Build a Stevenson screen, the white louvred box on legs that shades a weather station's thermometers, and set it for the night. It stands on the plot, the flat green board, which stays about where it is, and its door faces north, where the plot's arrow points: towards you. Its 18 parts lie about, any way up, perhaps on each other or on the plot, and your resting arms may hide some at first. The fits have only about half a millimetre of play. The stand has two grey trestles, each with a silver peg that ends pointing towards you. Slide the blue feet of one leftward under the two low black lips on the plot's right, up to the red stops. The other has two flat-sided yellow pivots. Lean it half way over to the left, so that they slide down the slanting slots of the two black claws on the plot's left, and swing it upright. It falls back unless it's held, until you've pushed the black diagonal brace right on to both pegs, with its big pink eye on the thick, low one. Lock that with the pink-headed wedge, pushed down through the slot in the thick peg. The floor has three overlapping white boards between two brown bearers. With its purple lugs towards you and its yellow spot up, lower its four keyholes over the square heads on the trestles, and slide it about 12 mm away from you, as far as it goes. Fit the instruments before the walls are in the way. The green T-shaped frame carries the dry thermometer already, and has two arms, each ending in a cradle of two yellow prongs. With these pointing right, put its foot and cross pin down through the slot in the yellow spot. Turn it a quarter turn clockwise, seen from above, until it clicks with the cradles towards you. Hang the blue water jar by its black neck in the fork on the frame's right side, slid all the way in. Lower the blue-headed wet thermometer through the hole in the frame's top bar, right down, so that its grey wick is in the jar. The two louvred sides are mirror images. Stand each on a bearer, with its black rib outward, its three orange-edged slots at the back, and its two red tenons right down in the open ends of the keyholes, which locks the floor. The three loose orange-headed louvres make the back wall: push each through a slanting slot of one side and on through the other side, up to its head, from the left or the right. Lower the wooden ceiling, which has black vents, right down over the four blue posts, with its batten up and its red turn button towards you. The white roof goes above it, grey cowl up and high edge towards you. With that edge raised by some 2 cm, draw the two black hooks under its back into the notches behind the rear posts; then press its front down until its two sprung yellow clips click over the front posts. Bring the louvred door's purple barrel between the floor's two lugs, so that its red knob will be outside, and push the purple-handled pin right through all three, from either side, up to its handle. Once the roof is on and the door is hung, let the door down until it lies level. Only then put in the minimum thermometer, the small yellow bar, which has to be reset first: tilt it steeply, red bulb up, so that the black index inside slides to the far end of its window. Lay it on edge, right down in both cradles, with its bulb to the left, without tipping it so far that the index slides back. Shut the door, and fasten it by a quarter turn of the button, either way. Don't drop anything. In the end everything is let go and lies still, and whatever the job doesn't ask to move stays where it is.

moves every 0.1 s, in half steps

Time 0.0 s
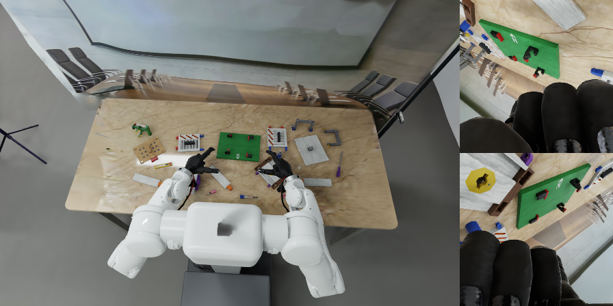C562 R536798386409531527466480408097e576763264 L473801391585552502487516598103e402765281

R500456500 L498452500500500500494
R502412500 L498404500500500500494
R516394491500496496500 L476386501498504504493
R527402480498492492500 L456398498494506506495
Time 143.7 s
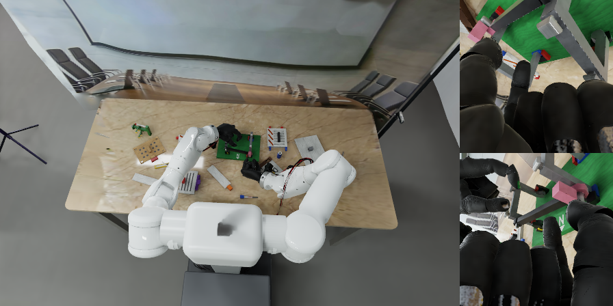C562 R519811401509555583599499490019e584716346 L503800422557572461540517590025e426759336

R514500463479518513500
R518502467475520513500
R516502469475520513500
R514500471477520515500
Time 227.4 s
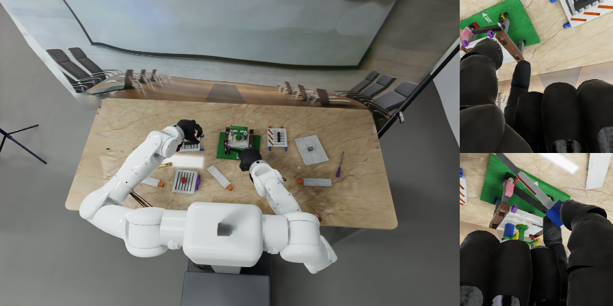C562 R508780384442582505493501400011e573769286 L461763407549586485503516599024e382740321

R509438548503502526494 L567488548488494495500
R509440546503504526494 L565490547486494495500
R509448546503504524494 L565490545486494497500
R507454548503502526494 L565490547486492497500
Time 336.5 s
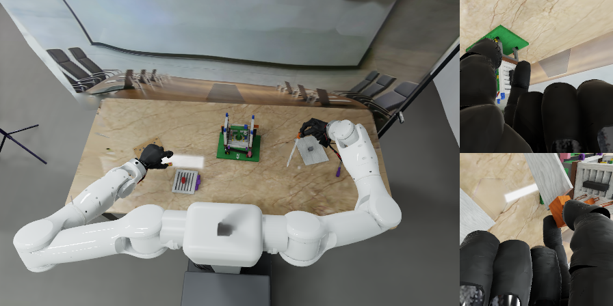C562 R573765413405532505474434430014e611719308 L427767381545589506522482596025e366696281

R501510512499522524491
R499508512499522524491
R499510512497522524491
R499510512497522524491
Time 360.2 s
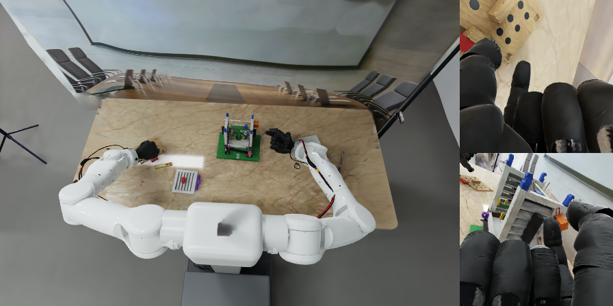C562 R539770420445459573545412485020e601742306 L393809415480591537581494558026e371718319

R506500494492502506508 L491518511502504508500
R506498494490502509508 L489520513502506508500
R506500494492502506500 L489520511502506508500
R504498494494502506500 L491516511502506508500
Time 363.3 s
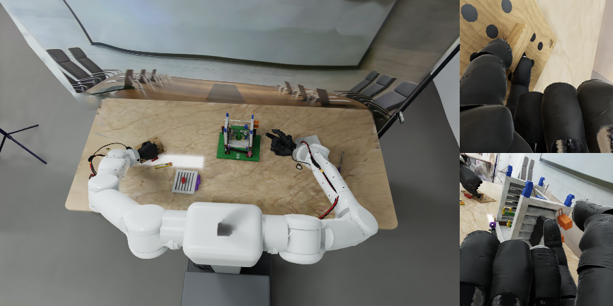C562 R540769417450462578553416492027e602742304 L387824425473586544585500552011e383731332

L500508494498500500494
L500490494
L500472494
L500458498
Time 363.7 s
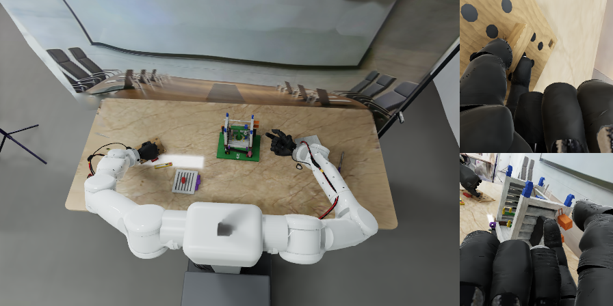C562 R540769417450462578553416492027e602742304 L388823424474586543586501551011e382730331

L496448504
L496466502
L496486502
hold
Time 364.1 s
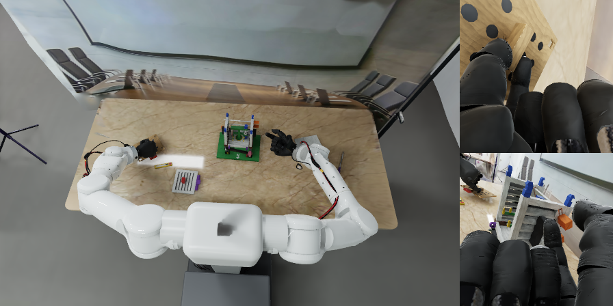C562 R540769417450462578553416492027e602742304 L387817424473586543586500552011e378725328

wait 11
L518462507500502498494
L537424512
L545398520504506496494
L545396520504508494494
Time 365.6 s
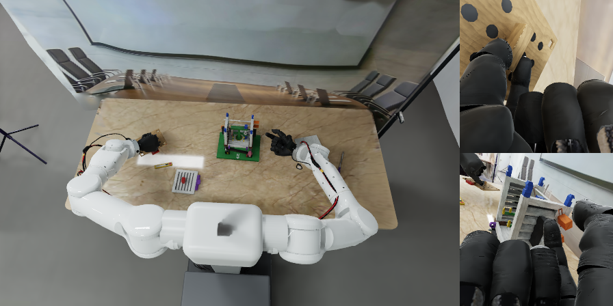C562 R540769417450462578553416492027e602742304 L394803426476587543587500550011e374718325

L543400518504506496494
L545400520504504496494
L547400517502506494494
L545398520504506494494
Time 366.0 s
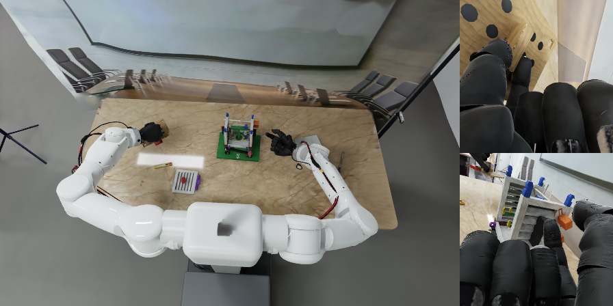C562 R540769417450462578553416492027e602742304 L403784429480588544589497546011e372712323

L543398520504504496494
L545398518504504496494
L551404517504506496494
L553412517504508496494
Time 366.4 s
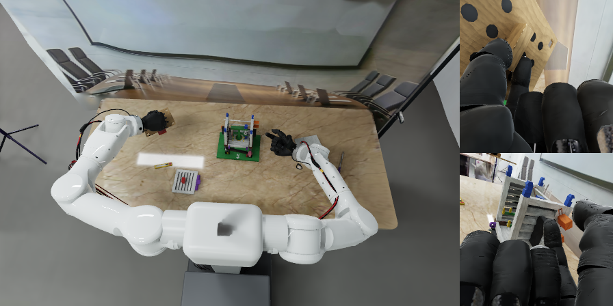C562 R540769417450462578553416492027e602742304 L412766431484588545590494544011e371708323

L565430516504510494494
L577442518502512494494
L583466513502512496494
L581478514502512496494
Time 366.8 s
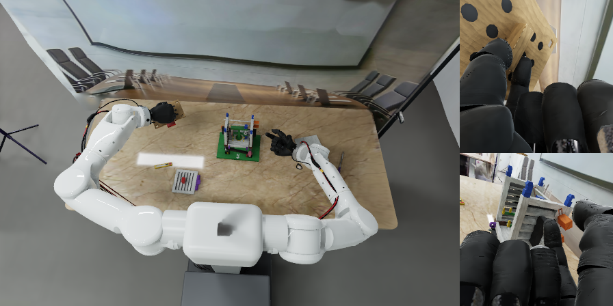C562 R540769417450462578553416492027e602742304 L426756434490588547592491537011e374707327

L570490506500510496494
L569494508502510498494
L573498508502512498494
L576498506502512496494
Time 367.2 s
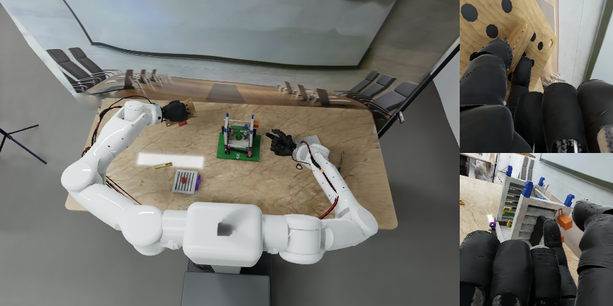C562 R540769417450462578553416492027e602742304 L439756435495588548595489530011e377708333

L574498504502512498494
L574500502500512498494
L572500502500512498494
L570500498500512500494
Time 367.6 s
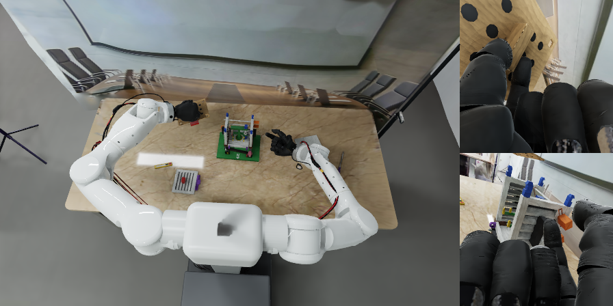C562 R540769417450462578553416492027e602742304 L453755435500588548597488522011e382708339

L574500496502512502494
L572500494502512502494
L575500488502514502494
L575500486502516502494
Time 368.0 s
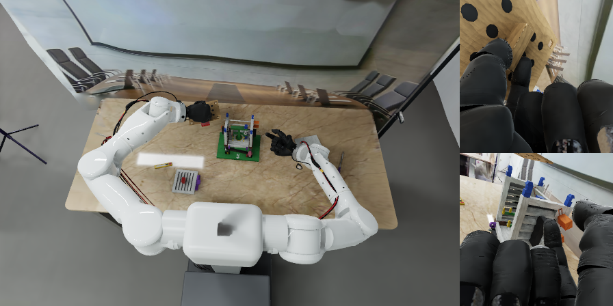C562 R540769417450462578553416492027e602742304 L467755434502587549598489514011e387709344

L573500486500516502494
L573500486500514504494
L573500486502514504494
L571500486502514502494
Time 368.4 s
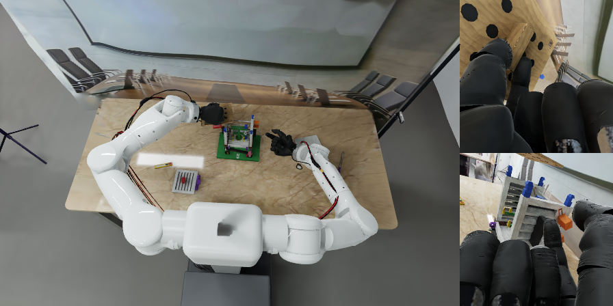C562 R540769417450462578553416492027e602742304 L480755431505587550599491505011e392709349

L569502486500514504494
L571502486502514504494
L557500487502512502494
L553502485500510504494
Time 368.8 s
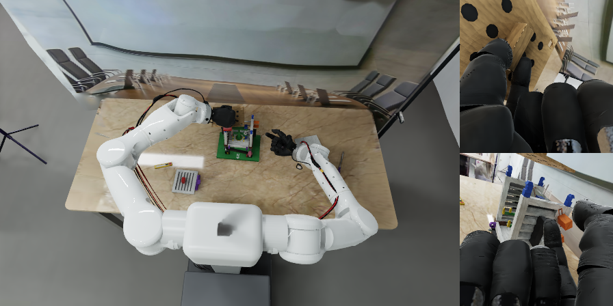C562 R540769417450462578553416492027e602742304 L493756428507586550600494496011e400708354

L551504485502510506494
L553504483502512506494
L541504486502508504494
L534502490502506502494
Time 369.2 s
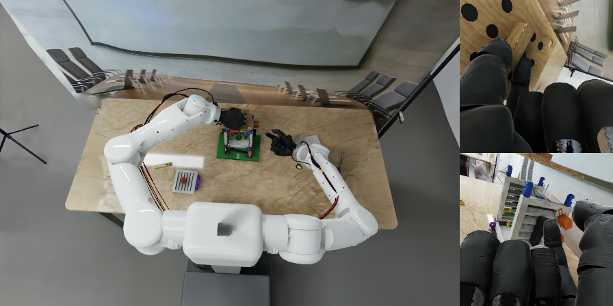C562 R540769417450462578553416492027e602742304 L502756426507586551599498490011e405708357

L524502493
L518508499500504502494
L512512503
L512514503
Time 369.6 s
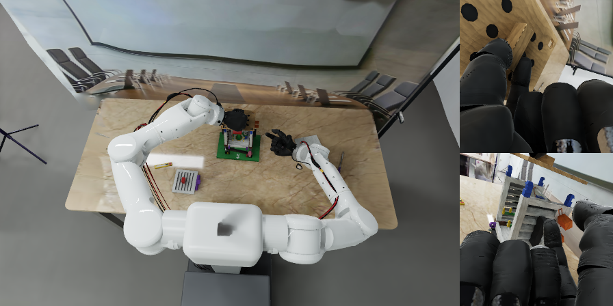C562 R540769417450462578553416492027e602742304 L505758425507586551599499488011e407708358

L512514503500502500494
L510516503
L510514503500504500494
L508510502
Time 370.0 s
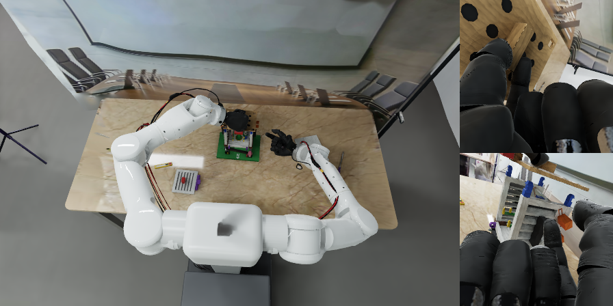C562 R540769417450462578553416492027e602742304 L506760426508586551599499486011e409708359

L506506500
L504504500
L504504500
L504504498
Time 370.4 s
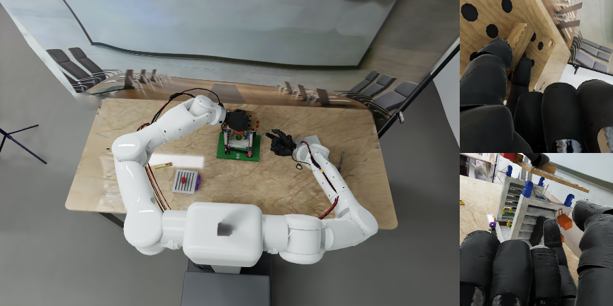C562 R540769417450462578553416492027e602742304 L506760426508586551599499486011e410709359

L504504498
L504502498
L504502498
L504502498
L504502498
L504502498
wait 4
L494506502500498502494
L490510503498496502494
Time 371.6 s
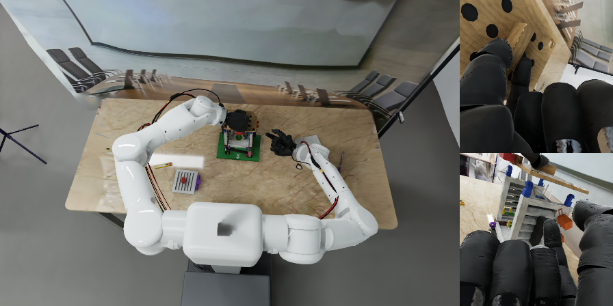C562 R540769417450462578553416492027e602742304 L506761426507586551599499486011e410709359

L488510503
L492506502
L494502502
L496500502
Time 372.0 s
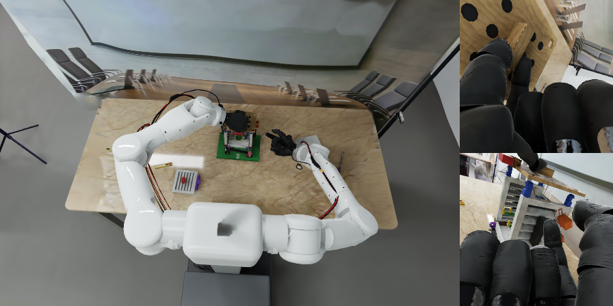C562 R540769417450462578553416492027e602742304 L506762426507586550599500487011e410709359

L496500502
L496500502
L496500502
L496500502
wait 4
L498502500
hold
L500506500
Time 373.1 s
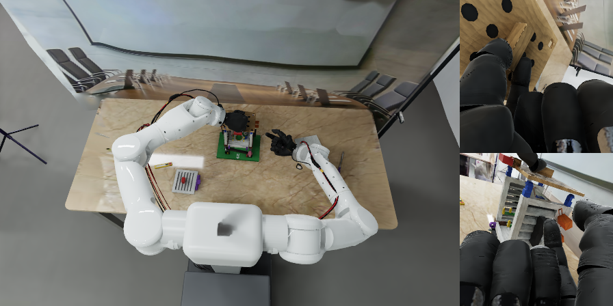C562 R540769417450462578553416492027e602742304 L505762427506586550599500488011e409709359

L500510500
L500510500
L502508498
L504508498
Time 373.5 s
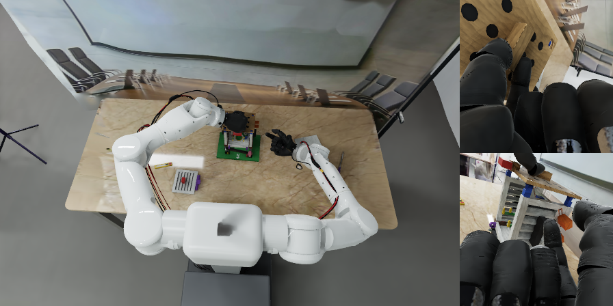C562 R540769417450462578553416492027e602742304 L505764427506586550599500488011e409710359

L504510500
L502512500
L504514498
L504512498
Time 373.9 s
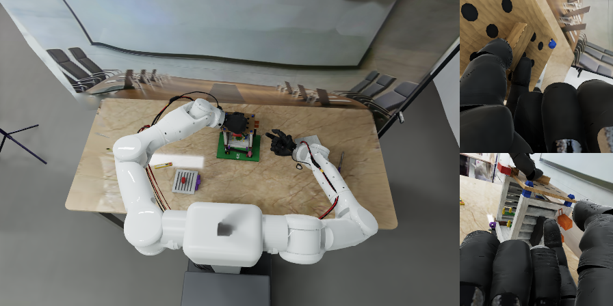C562 R540769417450462578553416492027e602742304 L504766427506586550599500488011e410711359

L504512498
L504514500
L506510498
L504508498
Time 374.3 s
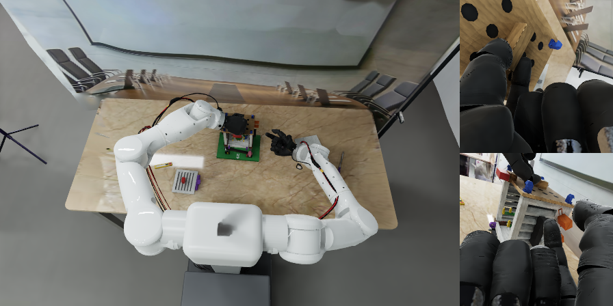C562 R540769417450462578553416492027e602742304 L504768427506586550599500488011e410712359

L504506498
L504506498
L504504498
L504504498
L504504498
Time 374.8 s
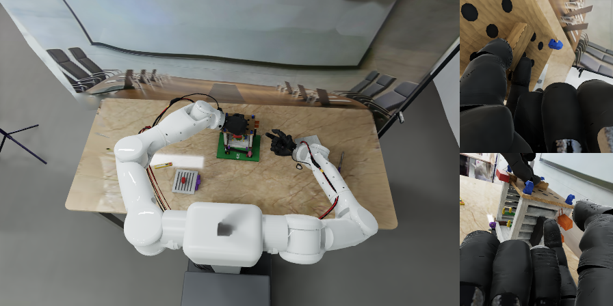C562 R540769417450462578553416492027e602742304 L505769427507586550599500488011e410712359

hold
hold
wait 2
L500498502500498500514
L500496504500498500505
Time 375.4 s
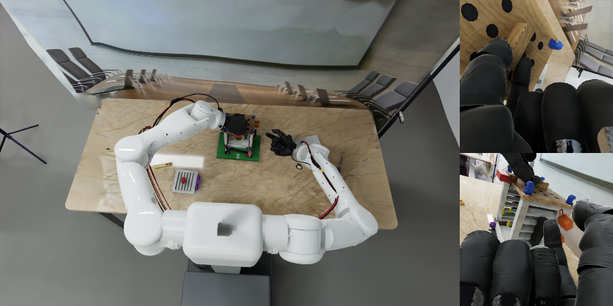C562 R540769417450462578553416492027e602742304 L505769427507586550599499488012e410712359

L500494506500500500512
L498490506500500500511
L498492506500500500506
L500494502
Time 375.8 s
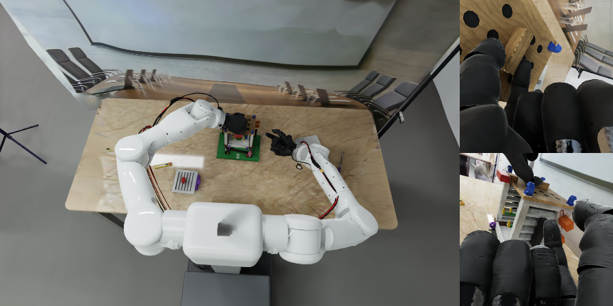C562 R540769417450462578553416492027e603741304 L505768428507586550599499488020e411712359

L500494502
L500494502
L500494502
L500494502
L500494502
L500494502
L502494502
L502496500
hold
hold
L502496500
L502496500
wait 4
Re513474511
Re523448521
Re525438527
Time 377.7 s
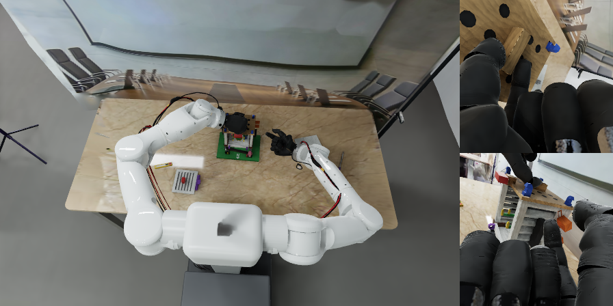C562 R540769417451461578554416492027e605735307 L505768428506586550599500488020e411711359

Re520436531
Re516436533
Re510436536
Re506434536
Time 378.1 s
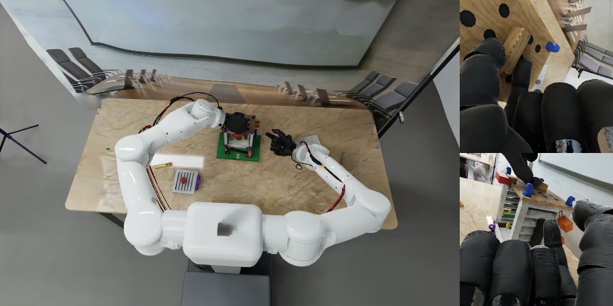C562 R539769417451461578554416492027e608723313 L505768428506586550599500488020e411711359

Re502442534
hold
hold
hold
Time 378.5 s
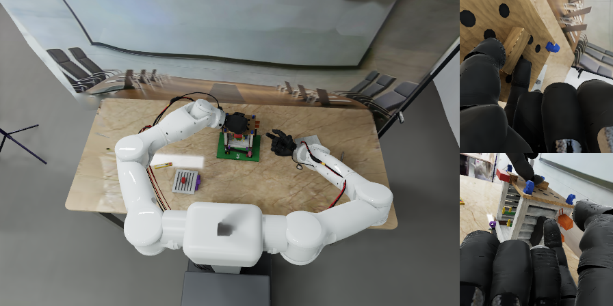C562 R540770417450462578553416492027e608716316 L505768428506586550599500488020e411711359

hold
hold
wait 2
R514510501501498484500 L497474486
R530520500502496470500 L494448470
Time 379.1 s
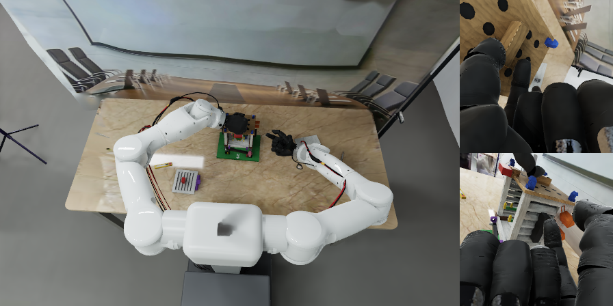C562 R541771417446465577547412493027e609716316 L505765426507587550599499488020e409710358

R528512500501498478500 L495456478
R526512501501498480500 L469470488502502502500
R526518501501498474500 L443476485502504506500
R528516500501498474500 L435474490502504506500
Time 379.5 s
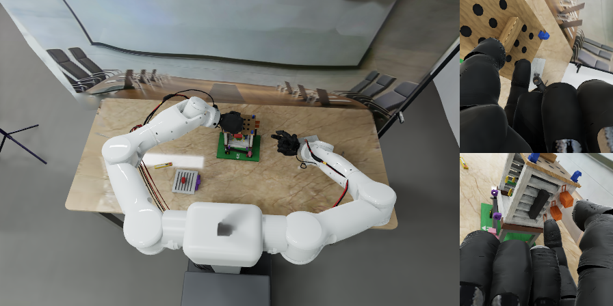C562 R546774417440474576531405493027e609714315 L499757422507586551599501485020e402706355

R526514499503498476500 L433486490502506504500
R526516499503498476500 L427498492502506504500
R528518498501498474500 L419504492500504504500
R516510499501498484500 L450504497
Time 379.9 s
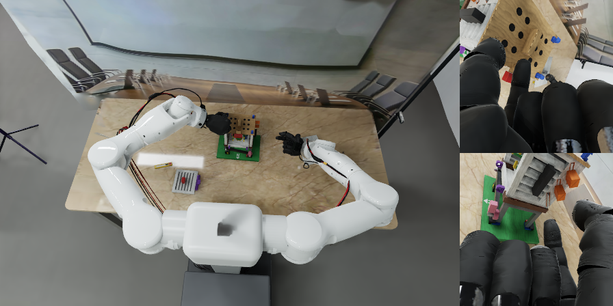C562 R551777417435484574515401492027e610712315 L486756420507586551598503481020e394704350

R518510499501498484500 L456522498500502504505
R526518499501496476500 L450540493502506504505
R528516500501498476500 L442544493500504504500
R526514501503498476500 L447552491
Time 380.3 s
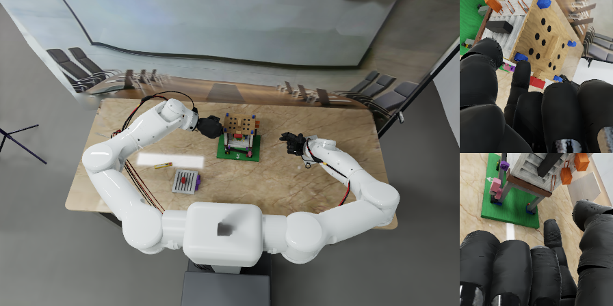C562 R556780418432493573499400491027e610711315 L477762419508585553597505477024e390705347

R526514499503498476500 L452560493498502504500
R524514499501498476500 L448568493498504504500
R516512497499498484500 L462548496
R516510499501498484500 L462550496498500504500
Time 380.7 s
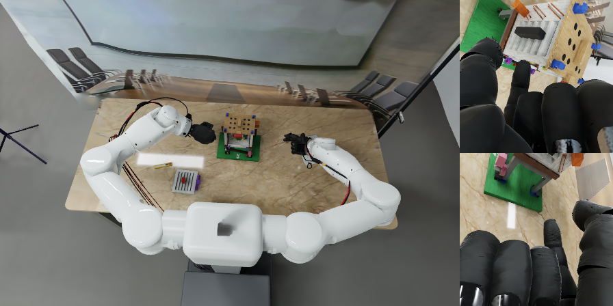C562 R560783418430503572485402489027e610710314 L469772418508585553597507475024e387707345

R522516499501498478500 L458556494
R524516499501498476500 L448568493498502504500
R516512497501498484500 L460552494
R520514499501496478500 L480526497
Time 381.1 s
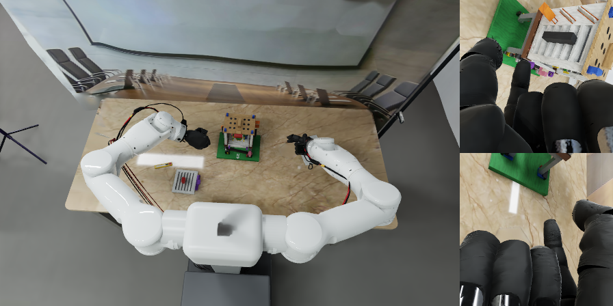C562 R565786417431513571471405488027e610710315 L462781417507585552596508473024e386709344

R534524498502496466500 L492508498
R536524500504496462500 L494506500
R534526498502494462500 L494506500
R534526498502494462500 L494506500
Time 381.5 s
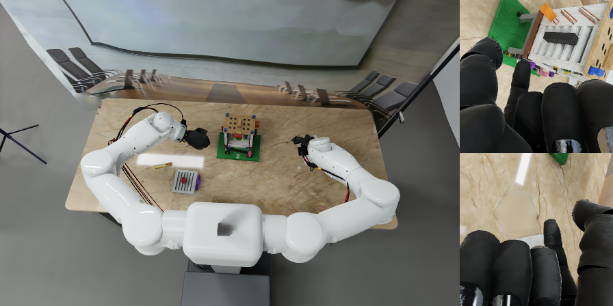C562 R573791418434530569446417485027e610709316 L462781417507585552596508473024e386710343

R536526498502496462500 L496506498
R536528498502496462500 L496506498
R534526498502496462500 L496504498
R536528498502496462500 L496504498
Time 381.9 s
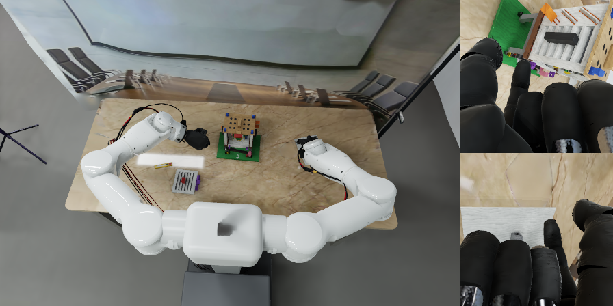C562 R580795418442544569428433482027e609710318 L462781417507585552596508473024e386710343

R536530496502494462500 L496504500
R536532494500494462500 L498504500
R538532494500496460500 L498504498
R538532496502496460505 L498504498
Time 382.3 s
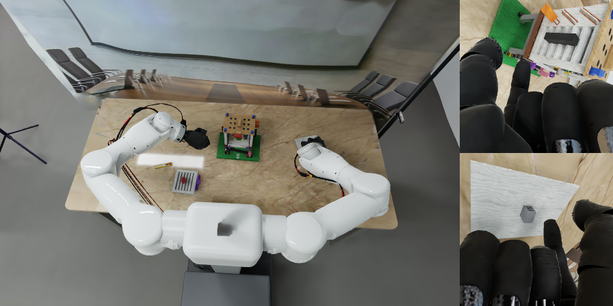C562 R589801418456559568411460478028e606711322 L462781417507585552596508473024e386710343

R538534496500496462505 L498504498
R524524495499498478500 L498504498
R520518495501498480500 L498504498
R526518497501498476500
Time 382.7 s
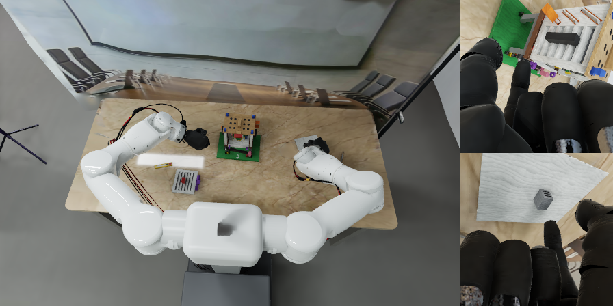C562 R594805418467566568406478476031e604714326 L462781417507585552596508473024e386710343

R522524495499496476500
R514514497499498486500
R512512495499500488500
R514510497501498486500
